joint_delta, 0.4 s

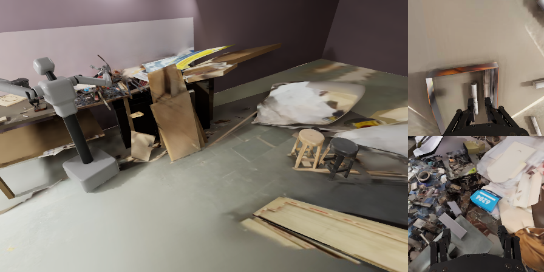R joints -46 61 65 -87 35 29 71, 359 -543 144, 72 40 -57, 48 -88 -1, 72. L joints -123 43 127 -114 5 -45 -61, 340 158 45, -1 1 -100, 33 94 0, 17. Camera -2399 723 1097, 49 -66 -57, -80 -60 0

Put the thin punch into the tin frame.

R500500500500500500500501 L508490514614474469493500
